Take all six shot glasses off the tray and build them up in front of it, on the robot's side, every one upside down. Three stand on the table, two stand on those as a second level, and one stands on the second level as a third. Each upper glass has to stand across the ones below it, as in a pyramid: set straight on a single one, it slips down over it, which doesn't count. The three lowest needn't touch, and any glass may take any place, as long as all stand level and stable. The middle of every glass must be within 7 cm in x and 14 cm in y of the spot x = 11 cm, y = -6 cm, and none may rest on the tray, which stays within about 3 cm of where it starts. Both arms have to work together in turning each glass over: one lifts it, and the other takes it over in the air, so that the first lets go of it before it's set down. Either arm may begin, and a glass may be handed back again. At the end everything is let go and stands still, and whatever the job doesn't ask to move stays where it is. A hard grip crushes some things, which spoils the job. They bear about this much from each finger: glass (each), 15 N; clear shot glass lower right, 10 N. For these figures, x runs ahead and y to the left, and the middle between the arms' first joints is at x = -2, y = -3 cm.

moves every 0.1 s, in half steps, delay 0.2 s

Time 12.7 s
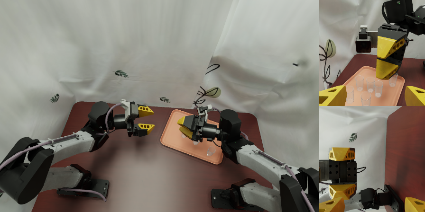C556 R522671341407523529525597503055 L496659342599500512512499401053

R545482501545492452500
R549488508544494451500
R553494511542494449500
R555496511539496448500
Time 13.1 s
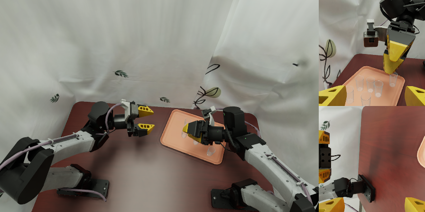C556 R529675336414545525548587509055 L496659342599500512512499401053

R555498511536496445500
R557500512533498444500
R557504512531498444500
R560506509529498443500
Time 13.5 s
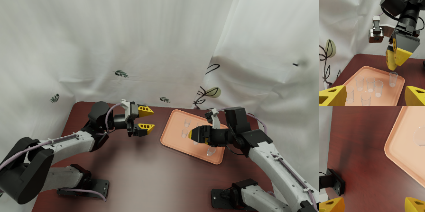C556 R537679333428565525569570517055 L496659342599500512512499401053

R557506505526498442500
R559506505524498443500
R561506504524500441500
R563506503522500441500
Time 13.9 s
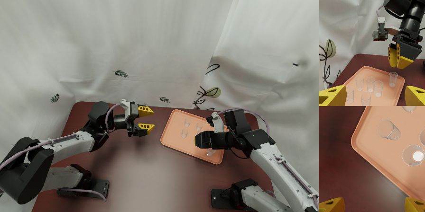C556 R545685331448581528585547524055 L496659342599500512512499401053

R563506505521502444500
R563510505519504445500
R549504506516504461500
R540512505512504468500
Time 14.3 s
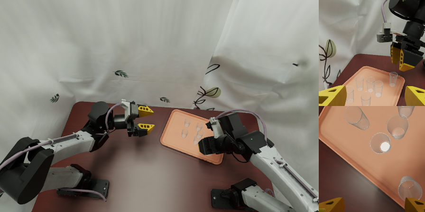C556 R553689328472590532594520528055 L496659342599500512512499401053

R537520502508504476500
R530522500506502481500
R521518505506502487500
R513514506506500492500
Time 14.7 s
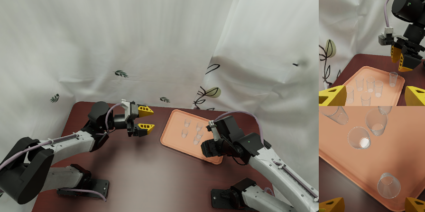C556 R558692328485593535596505528055 L496659342599500512512499401053

R508514506504500494500
R508514504504500494500
R508512504
R507510502
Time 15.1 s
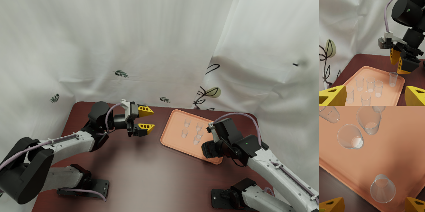C556 R559695329488592537596502528055 L496659342599500512512499401053

R507510502
R507506502
R507500502
R506496504
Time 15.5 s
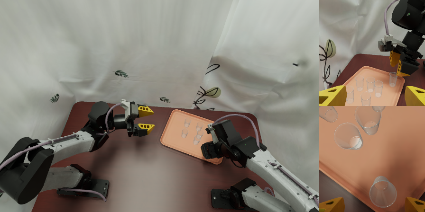C556 R559697329488592537596501528055 L496659342599500512512499401053

R506496504
R506496504
R506496504
R505496502
R503496503
hold
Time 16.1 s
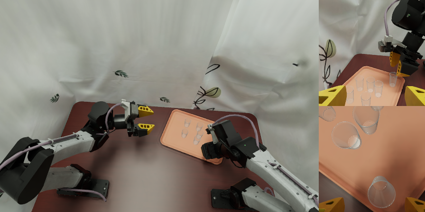C556 R559698329489592538596500528055 L496659342599500512512499401053

hold
hold
hold
R503508501
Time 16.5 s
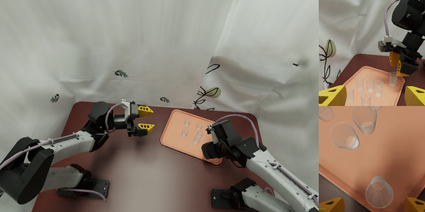C556 R560698329490592538596499528055 L496659342599500512512499401053

R505518502
R509532501
R509544497
R508542497
R505542496494500500500
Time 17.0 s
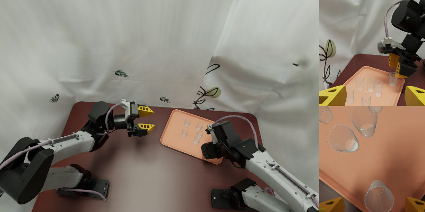C556 R560700330489591540596499529055 L496659342599500512512499401053

R503532497494500500500
R504526494494500502500
R502516495496502501487
R502512493494502502487
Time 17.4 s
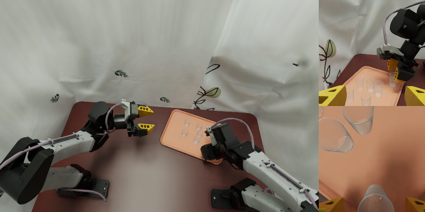C556 R560705331490591540596498529055 L496659342599500512512499401053

R500508494496500501493
R498508494
R500508494
R501508496
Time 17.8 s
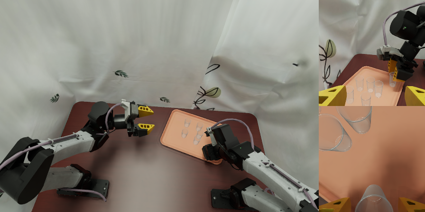C556 R561706331490591540596498529042 L496659342599500512512499401053

R499506496497502503486
R499504496497502503486
R499502498499502503493
hold
hold
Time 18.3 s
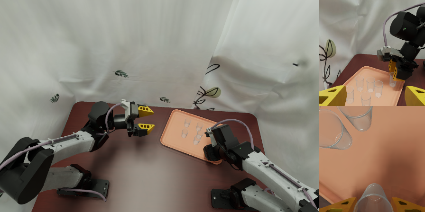C556 R561707330490591539596498529030 L496659342599500512512499401053

hold
R496474508503500503500
R491444518510500505500
R490440520510500505500
R488416527513500508500
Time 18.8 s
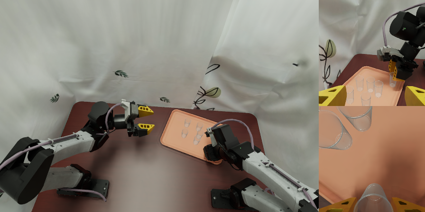C556 R561706330490592538596499529030 L496659342599500512512499401053

R491400522510500511500
R490414520510500509500
R483414519509498520500
R484416510504496528500
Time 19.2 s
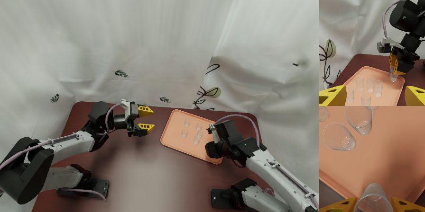C556 R560698331488591539596501528030 L496659342599500512512499401053

R468420511501494540500
R448424516503490550500
R434440511498488554500
R427446511498490556500
